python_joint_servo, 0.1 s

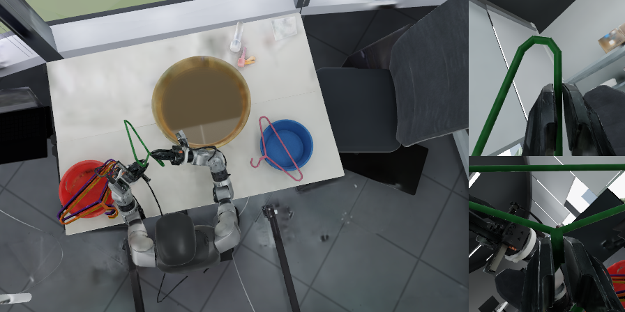R joints -60 -10 -6 11 89 62 21, 319 49 327, 13 89 44, 69 24 -68, 10. L joints -52 22 13 -19 -43 9 -41, 267 58 443, 12 -70 70, -73 -54 -41, 7. Camera 25 -171 1478, 20 -4 -98, -20 -98 0
right.servo_j([-1.051, -0.178, -0.113, 0.197, 1.562, 1.081, 0.374])
right.gripper.move(0.010)
left.servo_j([-0.915, 0.387, 0.235, -0.340, -0.752, 0.163, -0.715])
left.gripper.move(0.007)

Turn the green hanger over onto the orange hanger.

right.servo_j([-1.052, -0.177, -0.110, 0.199, 1.561, 1.077, 0.374])
right.gripper.move(0.027)
left.servo_j([-0.913, 0.389, 0.241, -0.341, -0.757, 0.165, -0.718])
left.gripper.move(0.000)
